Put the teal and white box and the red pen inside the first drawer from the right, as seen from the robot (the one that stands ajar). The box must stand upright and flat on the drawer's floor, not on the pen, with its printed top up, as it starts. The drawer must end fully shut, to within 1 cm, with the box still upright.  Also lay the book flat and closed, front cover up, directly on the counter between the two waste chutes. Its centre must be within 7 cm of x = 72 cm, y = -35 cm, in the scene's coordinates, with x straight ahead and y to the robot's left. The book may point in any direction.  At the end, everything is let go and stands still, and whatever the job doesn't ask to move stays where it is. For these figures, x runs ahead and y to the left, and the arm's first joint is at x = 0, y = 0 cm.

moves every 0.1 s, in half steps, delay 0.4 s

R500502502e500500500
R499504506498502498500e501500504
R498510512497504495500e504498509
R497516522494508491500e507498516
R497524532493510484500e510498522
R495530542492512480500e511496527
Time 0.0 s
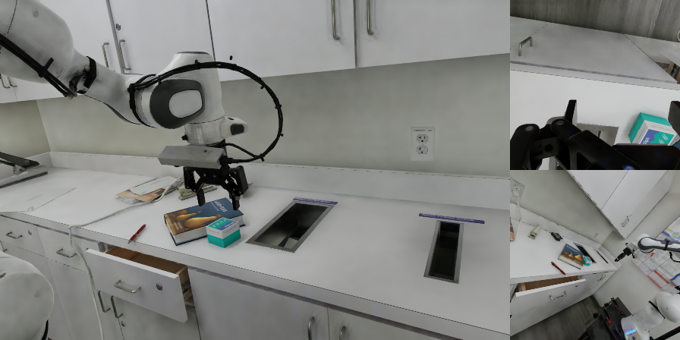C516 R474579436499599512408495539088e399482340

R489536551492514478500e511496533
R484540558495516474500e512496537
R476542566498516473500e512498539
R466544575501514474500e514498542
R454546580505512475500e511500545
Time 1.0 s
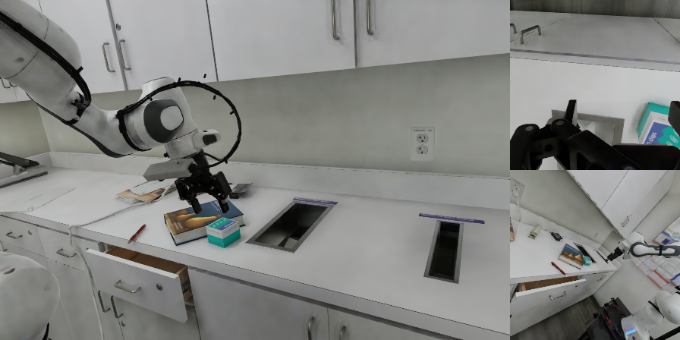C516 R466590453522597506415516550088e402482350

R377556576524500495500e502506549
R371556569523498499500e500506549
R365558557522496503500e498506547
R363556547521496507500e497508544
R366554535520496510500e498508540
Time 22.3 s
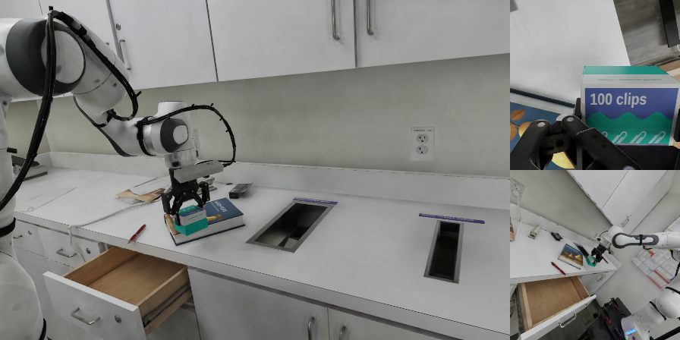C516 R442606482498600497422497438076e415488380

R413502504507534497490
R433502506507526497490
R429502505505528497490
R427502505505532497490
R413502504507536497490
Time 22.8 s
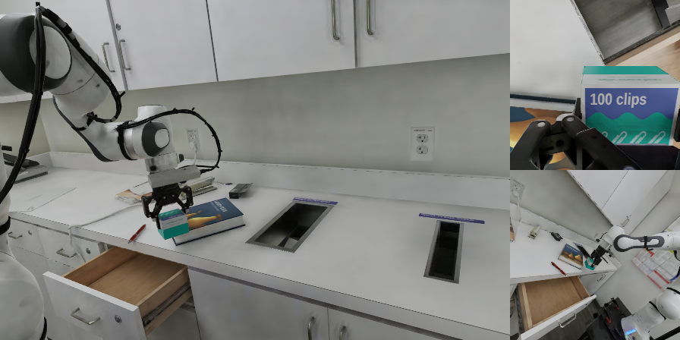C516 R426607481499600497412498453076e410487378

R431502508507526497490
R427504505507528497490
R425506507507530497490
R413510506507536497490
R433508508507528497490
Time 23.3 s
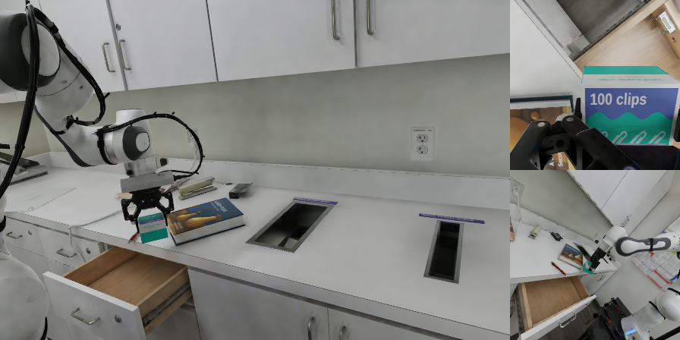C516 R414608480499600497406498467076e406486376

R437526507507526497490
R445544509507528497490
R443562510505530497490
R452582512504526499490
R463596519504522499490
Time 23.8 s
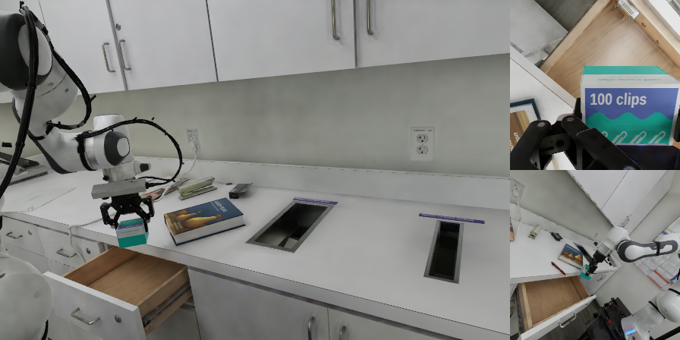C516 R399610478499600497402499482076e403486376

R475606521504518499490
R487582524504514501490
R491584523504512501490
R493588523504512499490
R493598523504512499490
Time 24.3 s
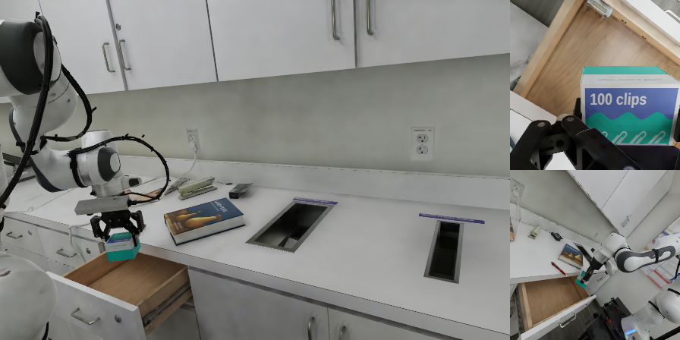C516 R392620476500600498400500497076e404487381

R489580522504510499490
R487584522504510501490
R489588524504510499490
R490592527504510499490
R490574527504508499490
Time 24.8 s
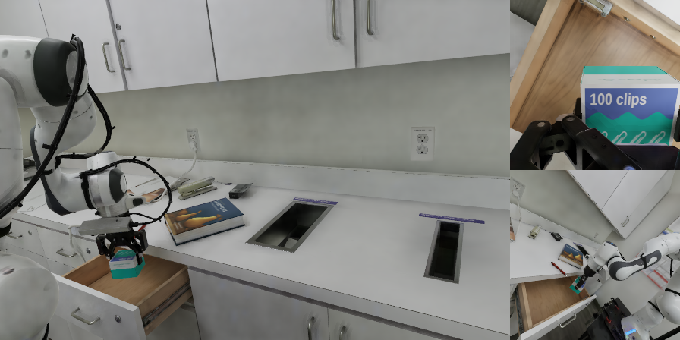C516 R391635476500600498400500503076e409493391

R490570529504506501490
R492564529504504499490
R492560529
R490552527
R489548524
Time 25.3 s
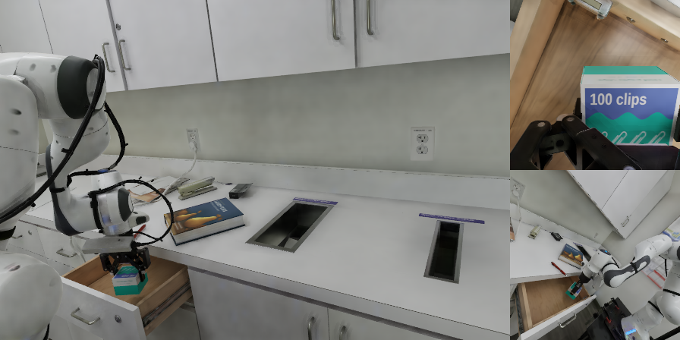C516 R391648476500600498400500508076e411499400

R491542525
R493540523
R493536523
R493536521
R492536521
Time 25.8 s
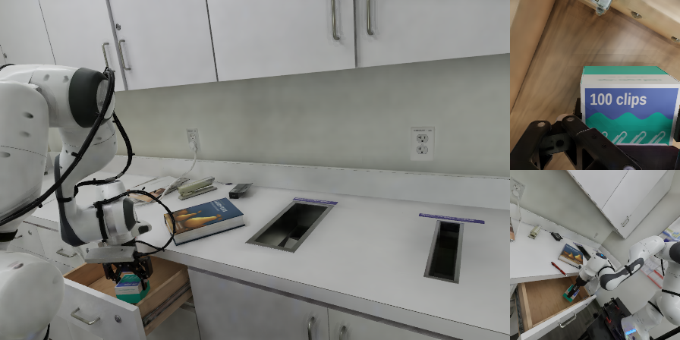C516 R391656476499600498400500508076e412503405

R492536521
R492530521504502499514
R492526521504502499513
R493520521504502499513
R494518519504500499507
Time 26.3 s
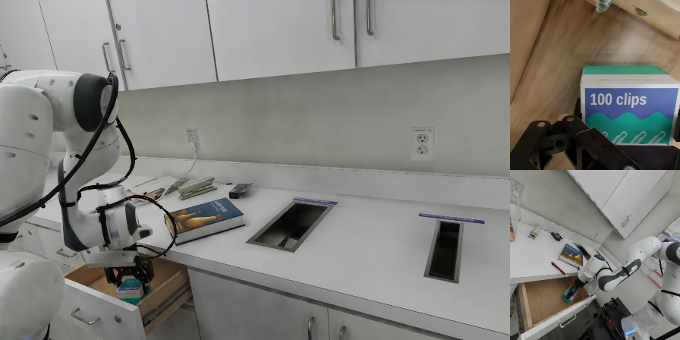C516 R391659477499600498400500509076e412505407

R494518517
R493520515
R493518513
R494516509
R496510507
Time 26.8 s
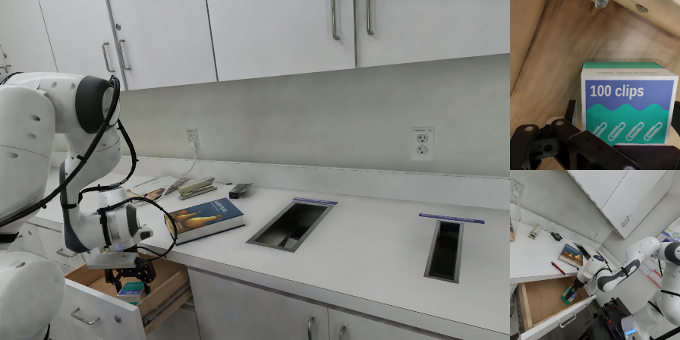C516 R391660477499600498400499509088e412507408

R499502504
hold
R502496500
R502496498
R503496497
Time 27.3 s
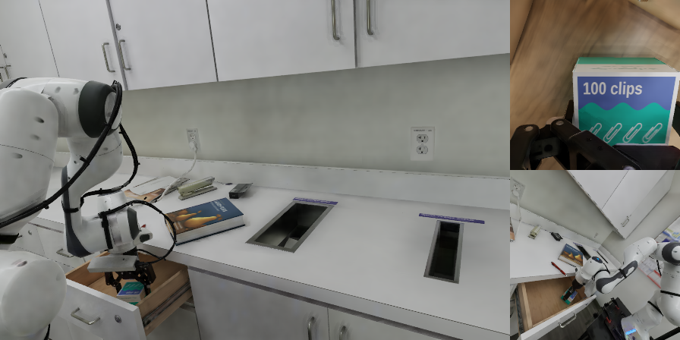C516 R390663479500600499400500509088e411509411

R501496496
R501496496
R501496496
R501496496
R501496496
R501496496
R501496496
R501496496
R501496496
R501498496
R501498496
R501500496
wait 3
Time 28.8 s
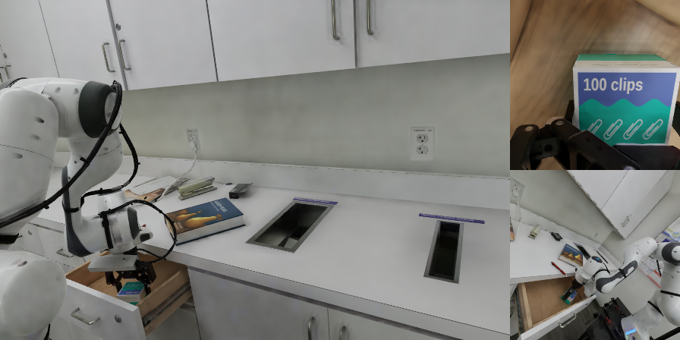C516 R390663480500600500400500509088e411509410

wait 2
R501476496
R504454493
R505428485
R507408477
R503390476
R499378477
R491364486
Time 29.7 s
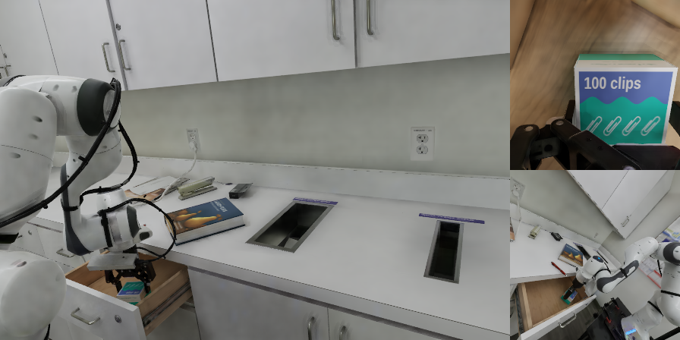C516 R390659480500600501400500509088e411505407

R483356492
R480352506
R478354516
R481384541
R484412566
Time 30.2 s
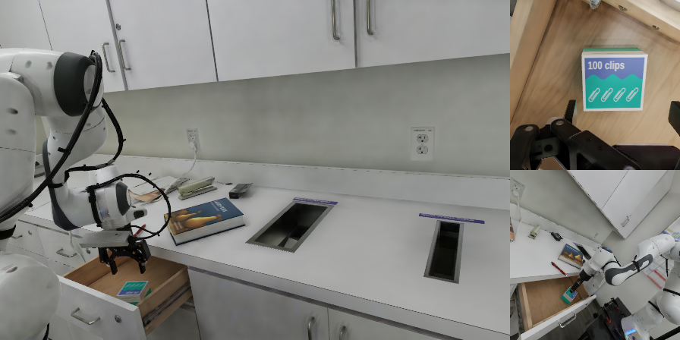C516 R390640479500600501401500510088e410496396

R487442581
R486470595496498507469
R486490605496498507469
R486504614494496507473
R487514620494498507482
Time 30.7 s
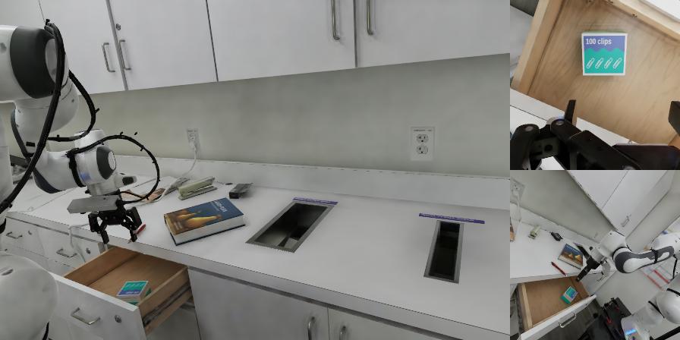C516 R388617484503600502401503510088e405489384

R488516624494498507492
R488516622495500505500
R490532614495500505500
R489546600495502503500
R490554586495502503500
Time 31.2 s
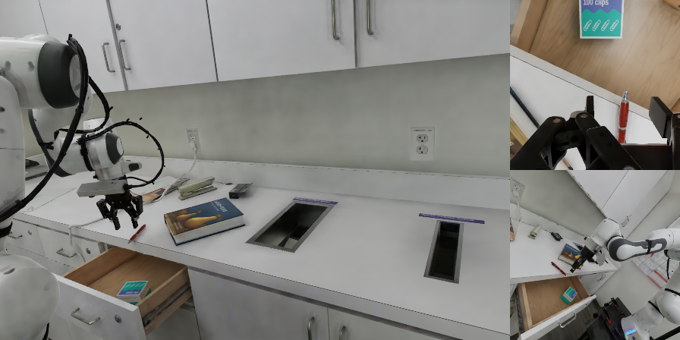C516 R388612499502600502400502509057e408494392

R489548563495502503500
R490548545
R492544529
R493542521
R494540517
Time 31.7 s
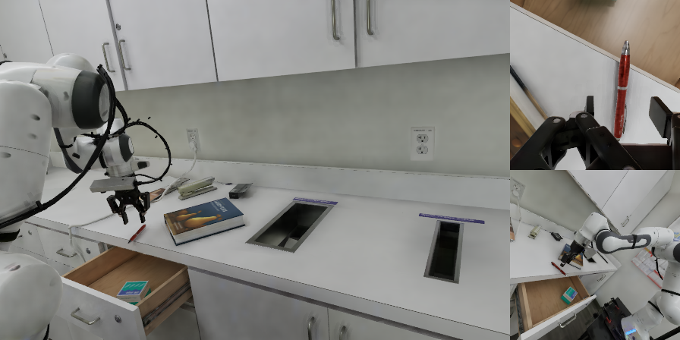C516 R388616515501600502400501509057e411503405

R492536519
R492528519
R492528519
R492528517
R492532517
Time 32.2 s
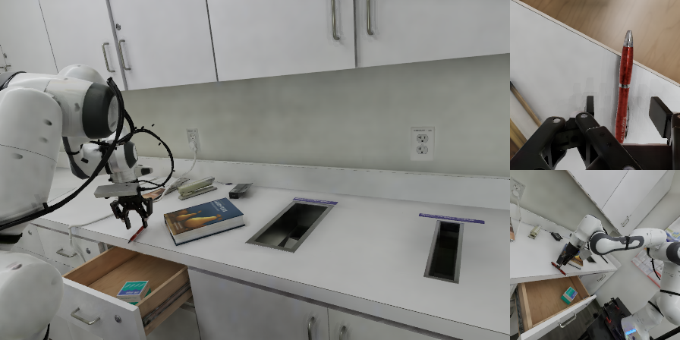C516 R388622517501600500400501509057e411508410

R492532517
R492528517
R492524517
R492518517
R492516517
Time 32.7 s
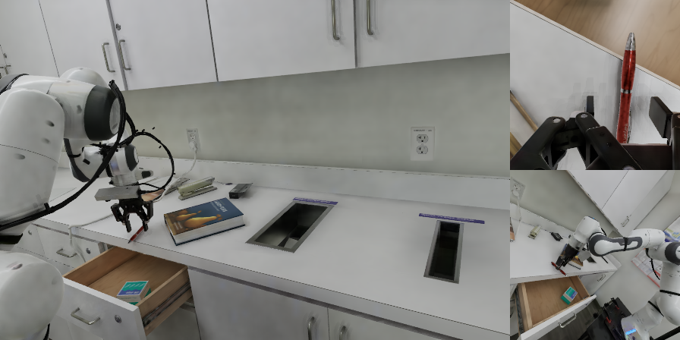C516 R388625516501600499400501509057e412509411

R492516517
R493516515
R493512513
R496506509
R499500506
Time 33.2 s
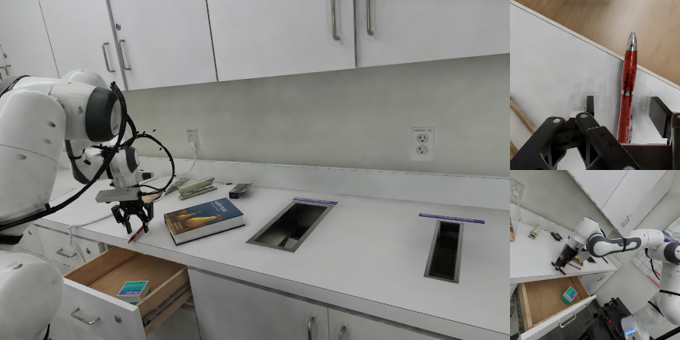C516 R388626517501600499400501509057e412510411

hold
R502496498
R501498496
R501498496
R501498496
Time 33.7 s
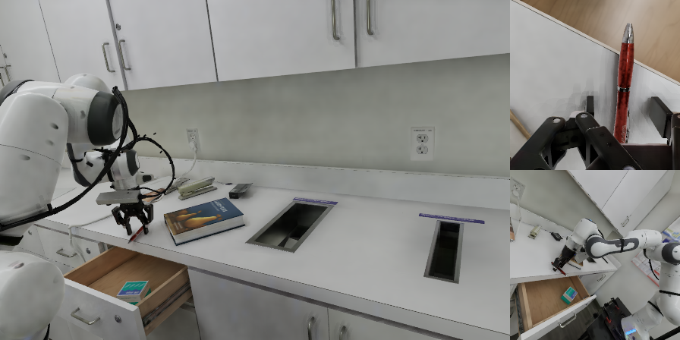C516 R387628519500600500400500509057e411511413

R501498496
R501498496
R501498496
R501498496
R501498496498500500460
R501498496498500500460
R501498496498500500460
R501500494498500500460
R504502493498500500465
R504504493498500500475
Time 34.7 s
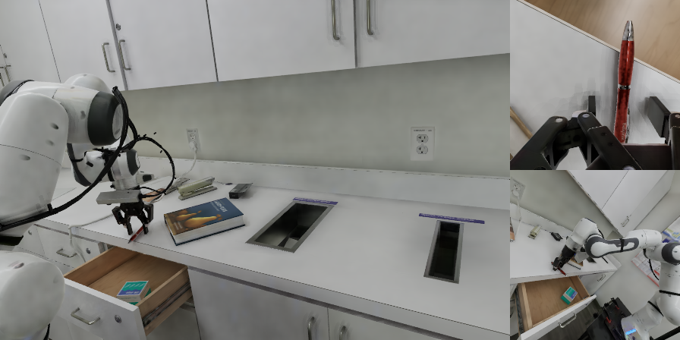C516 R387628519500600500400500509050e411511413

R504504493498500500485
R504504493498500500486
R504504493498500500486
R504504493498500500487
R504504493
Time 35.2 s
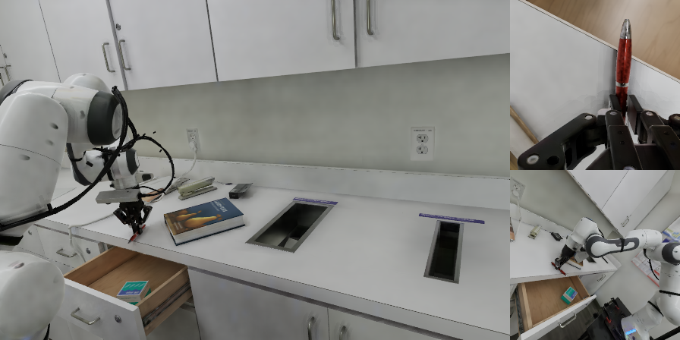C516 R386627519500600501400500509014e411511413

R504504493
R503504495
R503504495
R503482495
R501462496
R500444498
R495426503
R488434508
R484448509503498505490
R484464509503498505490
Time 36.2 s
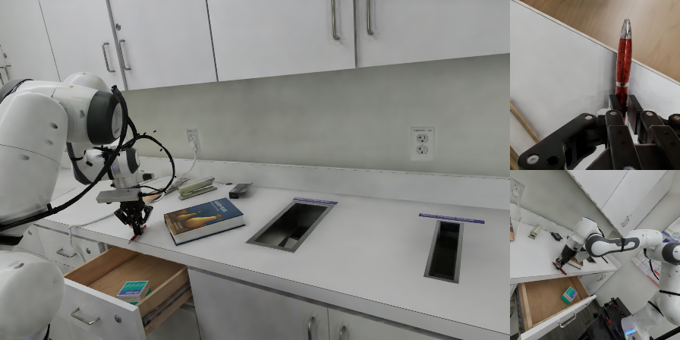C516 R388626518501600498400501510014e411511412

R483476511503498507490
R483480511503498507490
R483480513505498507490
R485480511505498505490
R491484512
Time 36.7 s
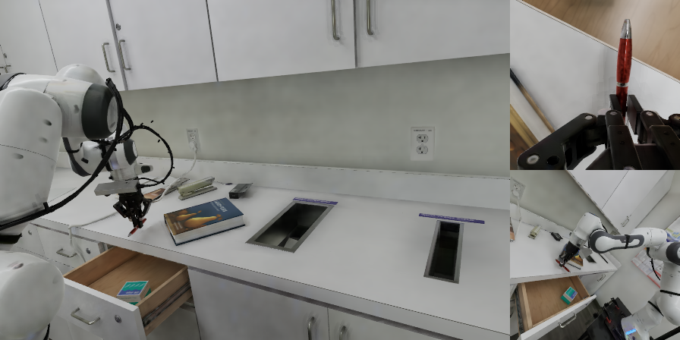C516 R389620517503600498401503510014e411508410

R496490511
R498496508
R499502506
R499504504
R499504504
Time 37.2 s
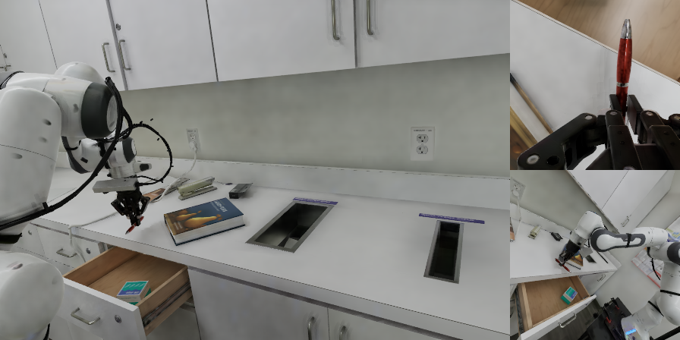C516 R387618518500600499400501510014e411507409

R500506502
R500506502
R500506500
R500506500
R500506500
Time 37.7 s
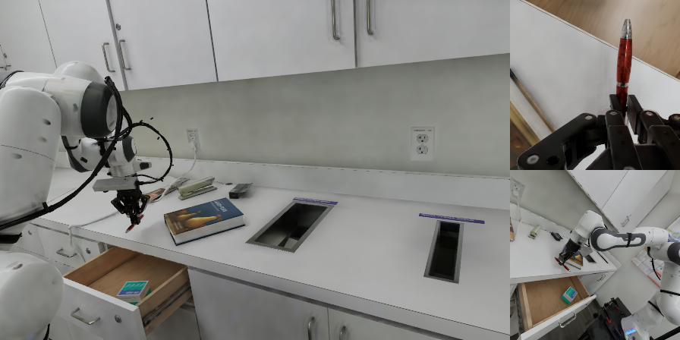C516 R387617518500600500400500509014e411507409

R500504500
hold
hold
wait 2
R479500483500496500490
R458500467
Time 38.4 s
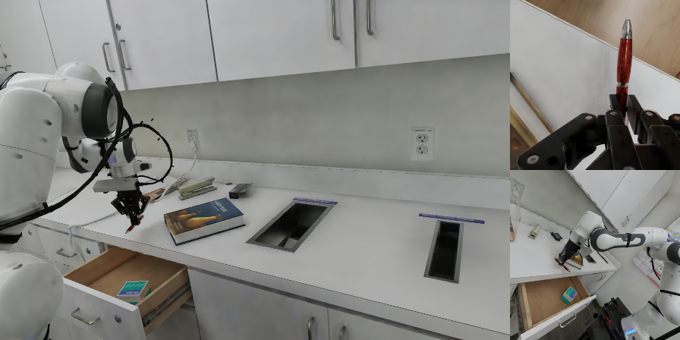C516 R387618519500600500400500509014e411507409

R437498450498492500490
R426494435498492498490
R423488428501492496490
R445486441
R448492438501498496490
R448500436501498496490
R439506432501498496490
R452504445
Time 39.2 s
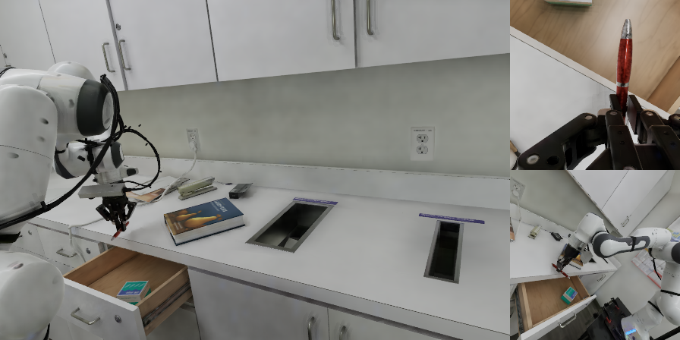C516 R375619512498600499400498503014e409505408

R464526456501498496490
R478546467
R483568472503498497490
R489556483
R493568492
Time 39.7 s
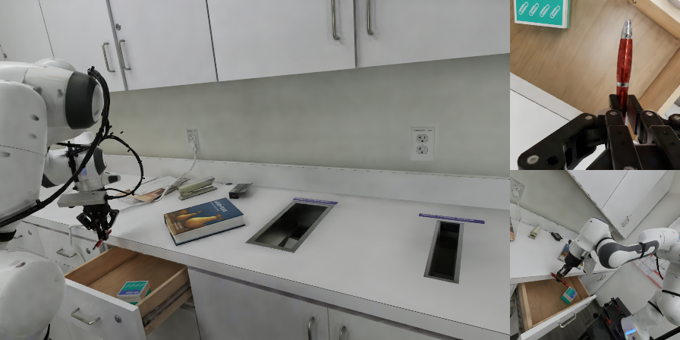C516 R364622502498600499400498498014e405502405

R498576500501500494490
R501588504501498494490
R499572504
R498578508
R498580510503500497490
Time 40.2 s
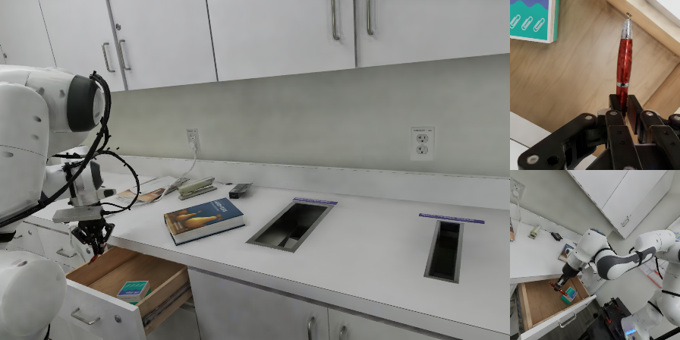C516 R361632497498600499400498495014e405504407

R499584514
R497566514
R497560516
R496552518
R496548518503502495490
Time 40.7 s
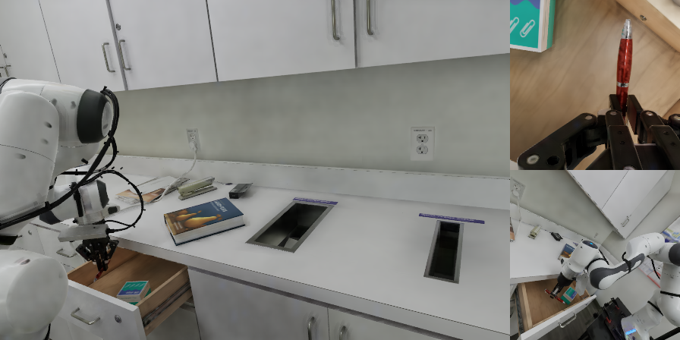C516 R361648496498600499400498493014e405511413

R496540518503502495490
R497534516503502495490
R499530516503502495490
R499526516503502495490
R499522516503502495490
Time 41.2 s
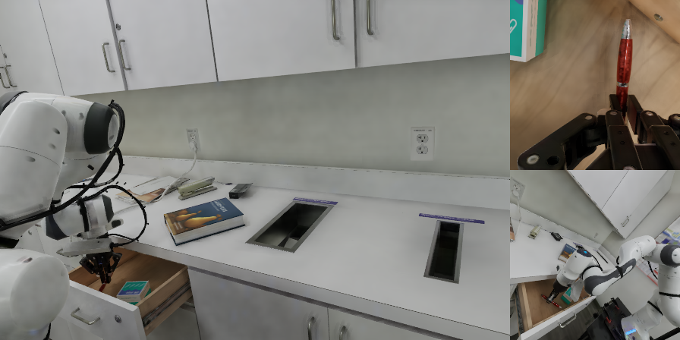C516 R361658496498600498400498493014e405517418

R499522516503502495490
R499522514503502495490
R499524514503502495490
R499518514503504495522
R499512514503504495522
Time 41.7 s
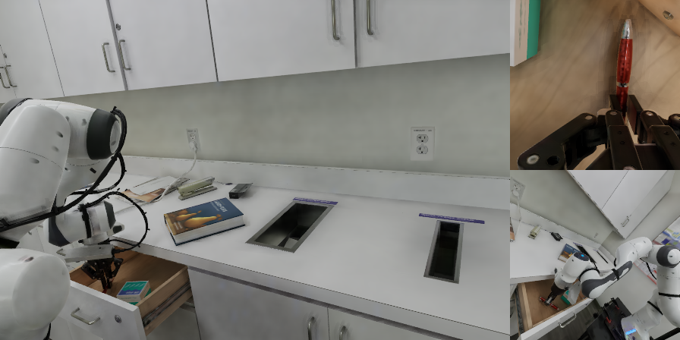C516 R361662496498600499400498492014e404520420

R499508514503502495521
R499504514503502495512
R499504512503502495500
R500504510
R499504506
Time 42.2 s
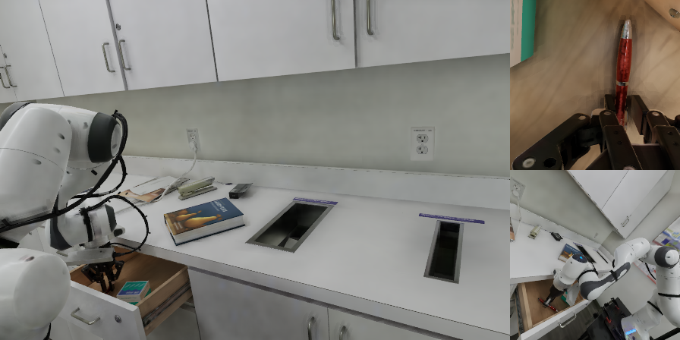C516 R361665496498600499400498492028e404522421

R502504502
hold
hold
hold
hold
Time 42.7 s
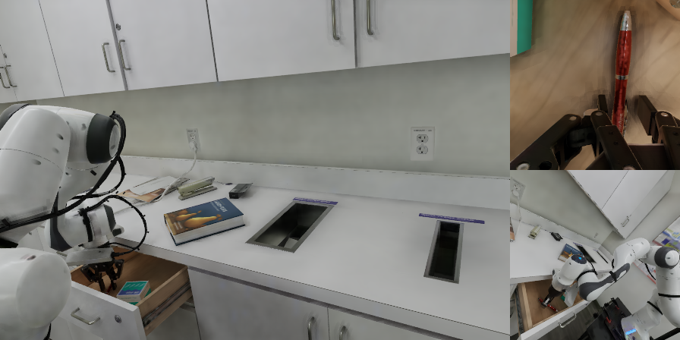C516 R360666498500600500400500493036e403522421

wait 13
R500474492
R501452486
R501414476500508500500
R505384466500516500500
R506360452502530500500
R506346442504538499500
R500358414507546497500
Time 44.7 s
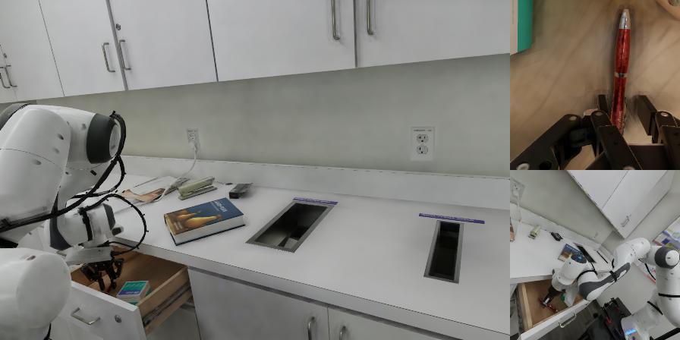C516 R360664498500600500400500493036e403521420

R495374390509550498500
R490416375511544496500
R488450375513538497500
R487474381515534497500
R483490388515532499500
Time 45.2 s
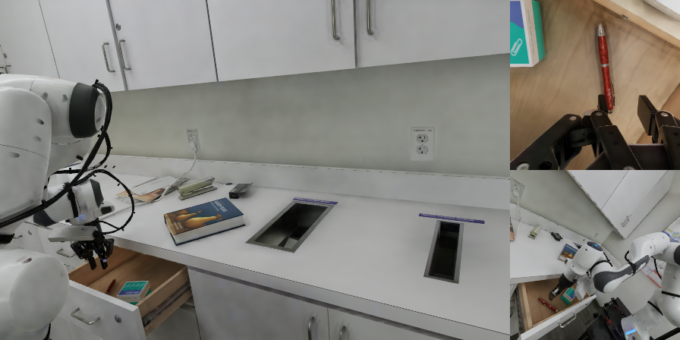C516 R358639492500600504401500515036e402504406

R482496394517528497500
R484500403519526498500
R488522420521526496500
R493544435521526496500
R497544456516520499500
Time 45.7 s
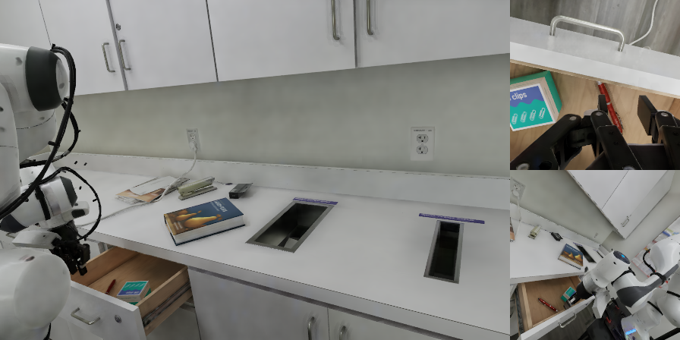C516 R354634472505600507406502534036e397493392

R502556482514516501500
R505568505514514503500
R509556526512510502500
R508544540507506504500
R511526562507502504500
